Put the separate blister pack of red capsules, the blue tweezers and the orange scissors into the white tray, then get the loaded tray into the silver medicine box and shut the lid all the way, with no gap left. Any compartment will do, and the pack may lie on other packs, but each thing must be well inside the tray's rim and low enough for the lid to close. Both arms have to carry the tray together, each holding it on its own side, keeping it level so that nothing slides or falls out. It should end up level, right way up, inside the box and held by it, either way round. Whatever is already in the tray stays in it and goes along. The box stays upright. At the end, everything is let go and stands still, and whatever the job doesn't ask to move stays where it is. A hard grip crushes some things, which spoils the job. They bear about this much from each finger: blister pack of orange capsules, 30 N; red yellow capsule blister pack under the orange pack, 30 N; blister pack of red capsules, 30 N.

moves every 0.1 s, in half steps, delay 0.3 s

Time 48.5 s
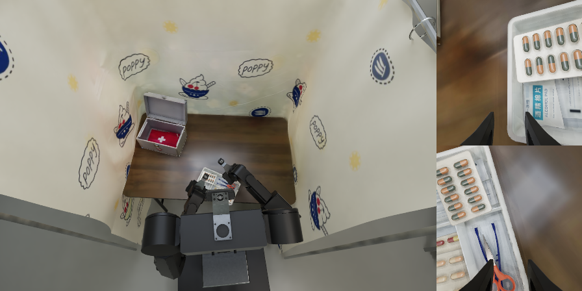C561 R513804369470592526566500575031e590780312 L470809359491576564583541463029e440789260

L504498504
hold
hold
hold
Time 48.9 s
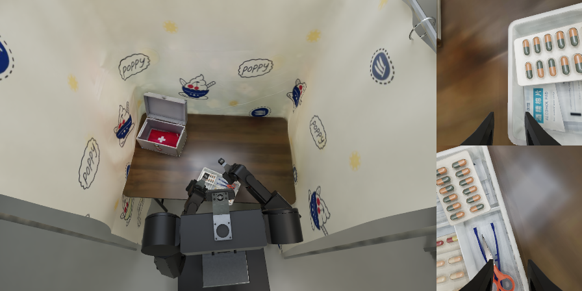C561 R513804369470592527566500575031e590780312 L471809360491576564583541463029e440789261

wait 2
R500500496496506506500e499504490
R501498486484522521500e493516463
R508498473471544540500e482530422
R519504457458562555500e473540382
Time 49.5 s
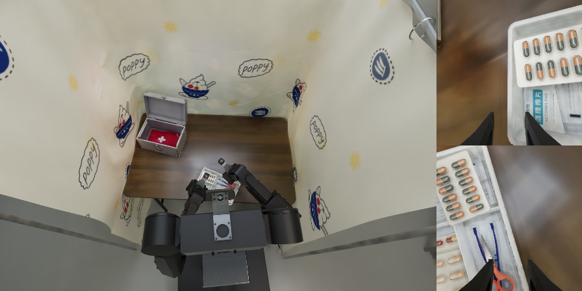C561 R513804369469592526567501574031e590781310 L471809361491576564583541463029e440789261

R533512442449572560500e463540355
R557516440447578556500e462528347
R567518437448578552500e460516346
R571522433453570542500e463504361
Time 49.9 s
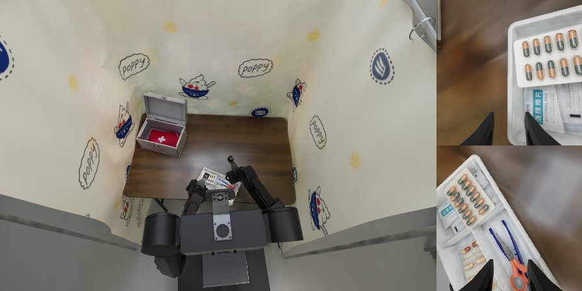C561 R518804362445581517582550529031e586785291 L471809361491576564583541463029e440790261

R561518441461556531500e467496385
R543512457477536516500e476494424
R518504479491516507500e485496463
R505500488498504504500
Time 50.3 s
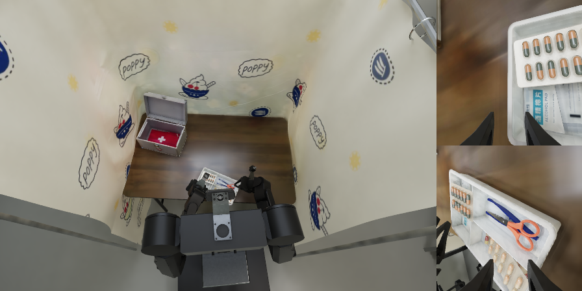C561 R529807352433571521568570478031e581787272 L471809361491576564583541463029e440790261

R503502490
R505504490
R503504490
R503504490
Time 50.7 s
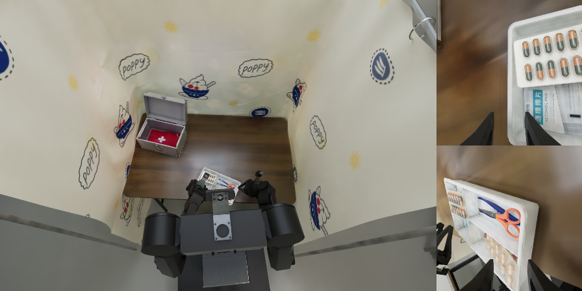C561 R531807351432570522564572473031e580787266 L471809361491576564583541463029e440790261

R501504490
R500502494
hold
hold
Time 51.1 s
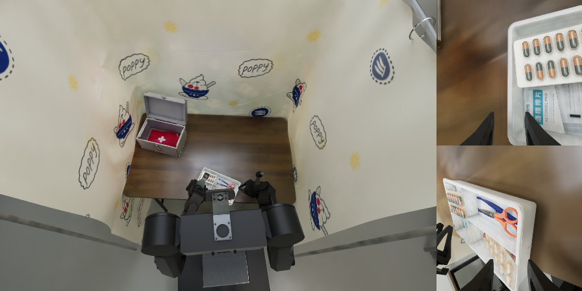C561 R531808350432570522564571471031e579787265 L471809361491576564583541463029e440790261

hold
R496512504 L500512502
R492524505 L500522506
R492524503e523496510 L500520504
R490528501e531494514 L498516506
R492528497496496496500 L497510510
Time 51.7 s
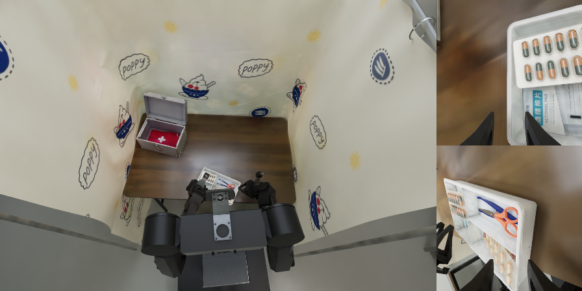C561 R530808351431568525562573472031e580786265 L471811361491576564583541462029e440790261

R492526501 L497512508500500500500
R490520501e517498515 L496510506
R488516503e519498518 L496510506
R490518503498494496500 L493510508
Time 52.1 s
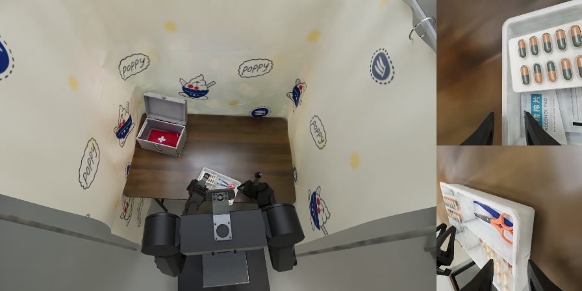C561 R530812351432569525563572471031e582786265 L471813362491576564583541462029e440790262

R491518507 L493510509
R491516509 L493508508
R495508512 L496506506
R497504512 L496502502
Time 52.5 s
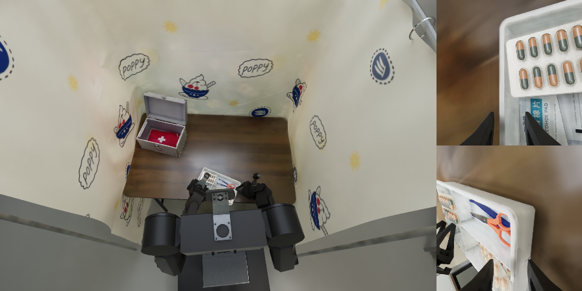C561 R527814350431569523562572470031e583786266 L471815363492576564582541461029e440790263

R497502512 L496500502
R499502512 L496500502
R497502512 L496500502
R499500508 L496500502
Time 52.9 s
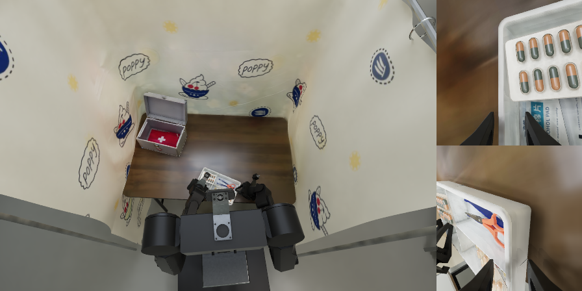C561 R527815351431569523562572470031e583786267 L471816364492576564582542461029e440790263

L496500500
L496500500
hold
hold
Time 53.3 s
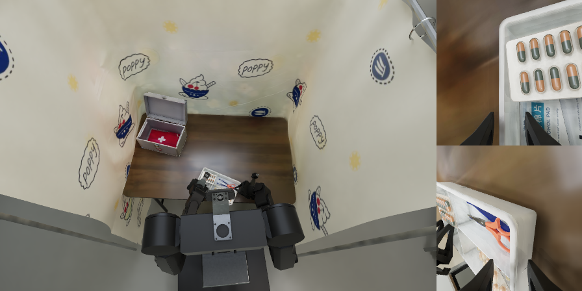C561 R527815352431569523563572471031e583786268 L471816364491576564583542462029e440790263

hold
R502500500500500500492 L500500500500500500492
R500500500500500500492 L500500500500500500492
R500500500500502500484 L500500500500500500484
R500500500500500500486 L500500500500500500487
R500500500500500500489 L500500500500500500489
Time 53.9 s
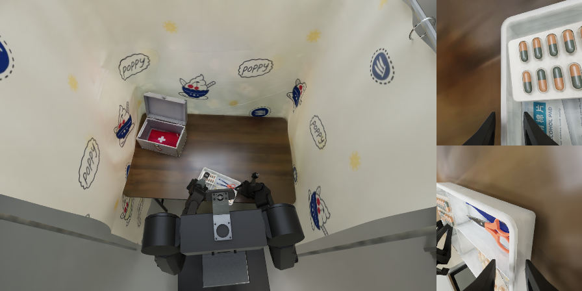C561 R527815352432569523563572471022e583786268 L471816364491576564583542462021e440790263

R500500500500500500493 L502500498500502500491
R498500500500500500493 L502500498500502500495
R498500500500500500495 L502500498500500500495
R498498500500500502495 L500500498500500500495
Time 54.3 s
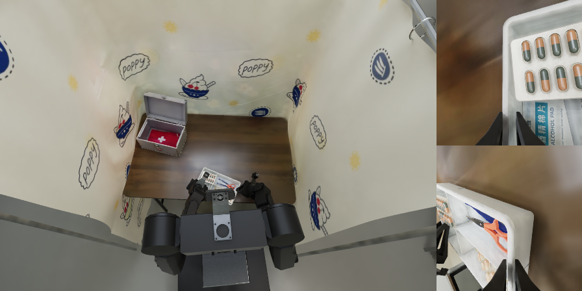C561 R527815352432570523563572471007e583786268 L470816364491576564583542463012e440790263

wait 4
R498480502 L498480502
R498460504 L496460504
R484438519 L485440517
R469420536508496499494 L473422532506498498490
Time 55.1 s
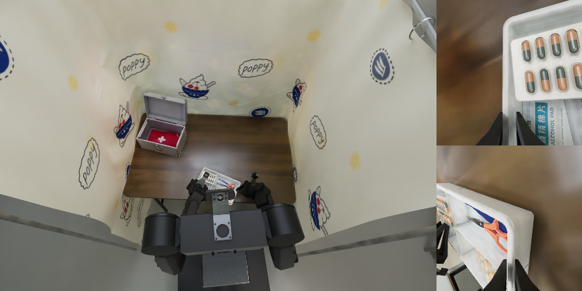C561 R527815351432570522563571470007e583786269 L470815364491577563583541462012e440790264

R456412551510494501494e512504599 L458410545508496501490
R448412554510494501494e515498616 L450410546508496501490
R448414552508492501494 L450414546508496499490
R446414552508492501494 L448416546506496500490
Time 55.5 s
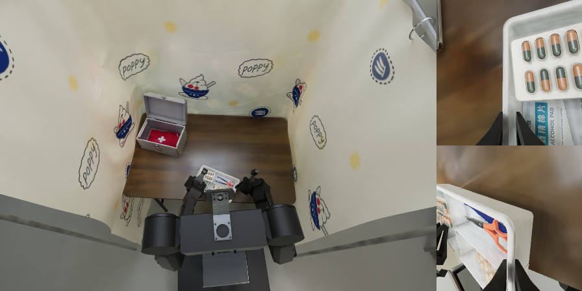C561 R522803357432571520564570468007e583787282 L465803368490578562584540463012e438790271

R442418552508494503494 L446418546506496502490
R438420553508494503494e492470630 L442418548508496503490e479490565
R440436549506494502494e495466620 L442438546506496502490e480490555
R446448550506492500494 L449454542
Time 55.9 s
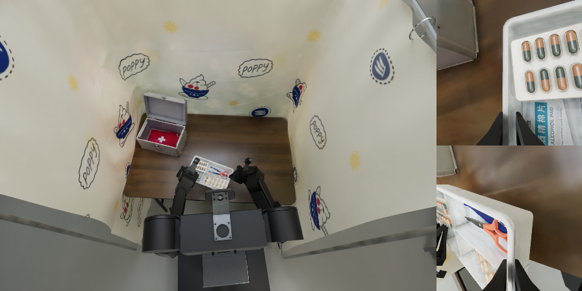C561 R514790366432571519565570471007e583785302 L457790375489578562585539465012e434789280

R455470539 L457470535
R447484540498496502494 L449486536498496502490
R442488546e467476564 L447492542
R446490544500496500494e471474560 L451494540
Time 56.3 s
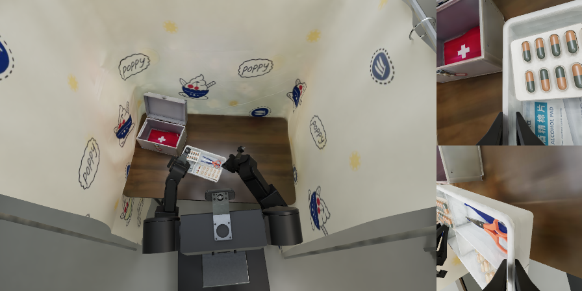C561 R503779376431570519565571475007e579780323 L446779384488576564586540468012e428786291

R448490546 L451496540500496502490
R442498546500496502494 L445502542
R445500542 L447504538
R444496544 L447502540498496502490
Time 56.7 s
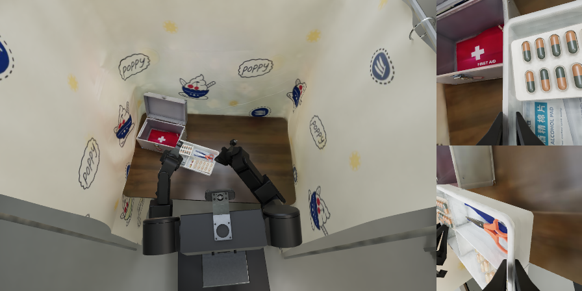C561 R494778385431570518566571476007e572776332 L437778392487576564586540470012e423783297

R444498548498496500494 L445502542
R444496544e459474543 L447502538e460472525
R442496544498496502494 L445502540498496502490e458470525
R444496546 L447504542
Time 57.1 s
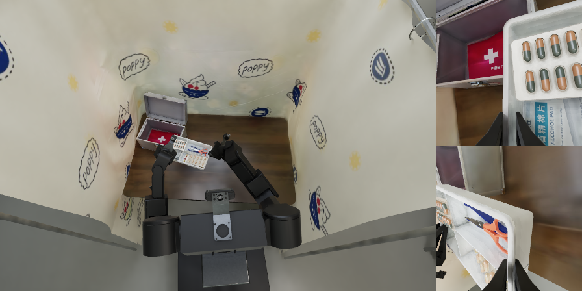C561 R484779394431570517567571477007e563773339 L427778400485576563587541472012e417779302

R447500542498498502494 L451504540
R445498542498496502494 L447500540498498502490
R442498546 L447502542498496502490
R445494540498496502494 L449500540
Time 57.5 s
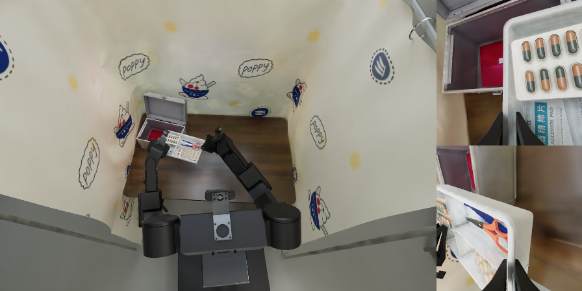C561 R475779403431571516567571479007e555767346 L417778408484576563587541473012e411774307

R443494540e459456537 L447498540
R443496542498496502494e461452539 L447500540498498500490
R447494542 L449502536
R453504532 L458510529498496502490
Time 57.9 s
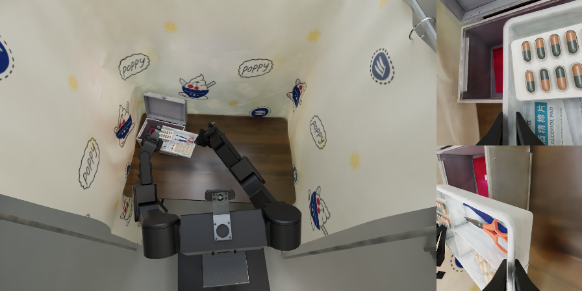C561 R466779411430570515567572479007e548762351 L409778415483576563587541474012e408770312

R462514521498498502494 L466518521
R473520514 L479520516
R477512512e489472517 L481514515
R481500507e497474518 L487502511
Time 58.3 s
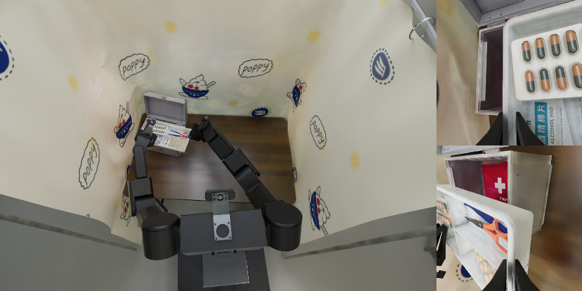C561 R458780418431571514568571482007e542754357 L401779421482576563588540476012e405766316

R494500506 L496506506
R496506504 L498508506
R494510502 L498514504
R494514500 L498516502
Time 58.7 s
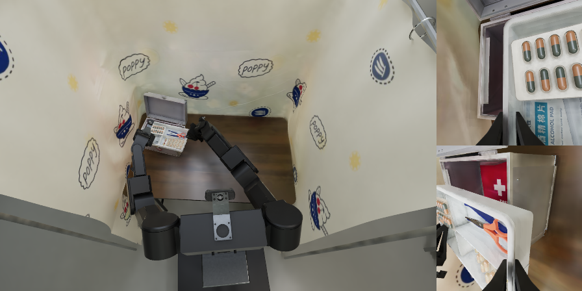C561 R456782420430570513568571481007e540751358 L398781423482576563588540476012e404764317

R492514499 L496518502
R494512500e503488508 L496516502
R494508496e505488508 L496512498
L502506500
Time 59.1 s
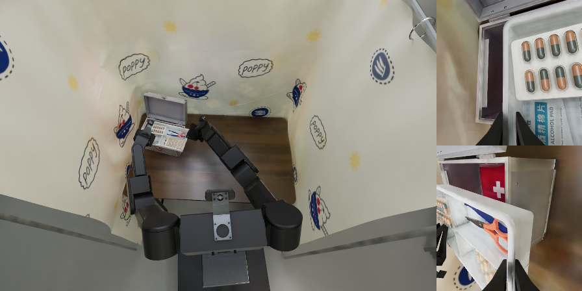C561 R456784421430570514568571481007e540751359 L398783424482575563588541476012e404764317

L500504500
R496496500 L500504498
R496498498 L500504498
hold
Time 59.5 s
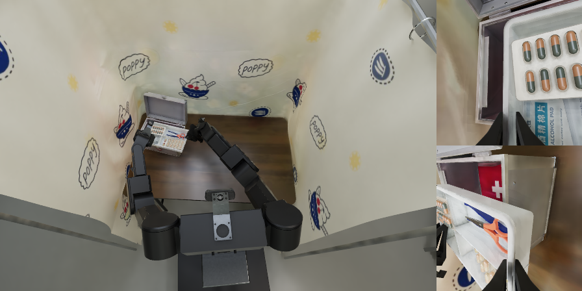C561 R455786421430570513567571480007e540750359 L397784424482576563588541476012e404764317

hold
hold
hold
hold
R500498500500498500516 L500500500500498500514
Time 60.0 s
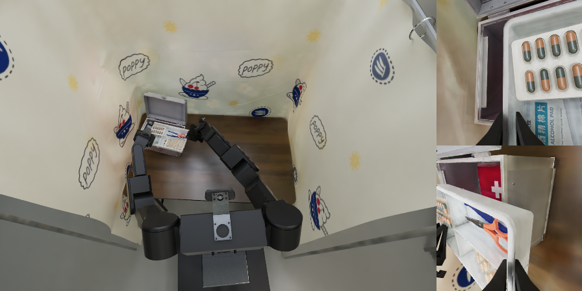C561 R455786421430570513567571480007e540750360 L397785424482576563588541476012e404764317

R500500500500498500516 L500500500500498500511
R500498502500500500513 L500500500500500500509
hold
hold
hold
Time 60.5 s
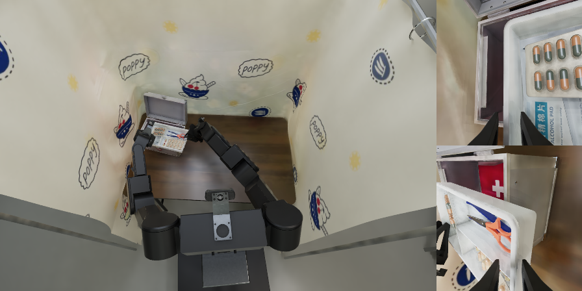C561 R455785421430570513568571482021e540750360 L397785424481576562588541476021e404764317

hold
R512492497 L506484498
R523480494 L512470497
R537476491502498502523 L528454498502500494500
R551484488502498502523 L538448497501500490500
R537502487500500500513 L552460498498502476500
